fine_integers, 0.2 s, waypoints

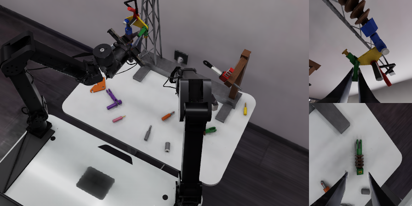R 308 -194 75, 1 -33 -94, -71 -66 23, 45. L 382 85 347, 99 -10 10, 1 77 63, 12. Camera -399 -397 1233, 51 27 -82, 48 -88 0
30799,-19381,7516,26070,-10886,2047,4468,38238,8452,34681,5737,13713,4786,1185

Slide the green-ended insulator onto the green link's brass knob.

30346,-19947,7304,25741,-10684,1903,4606,38247,8453,34674,5748,13704,4776,0
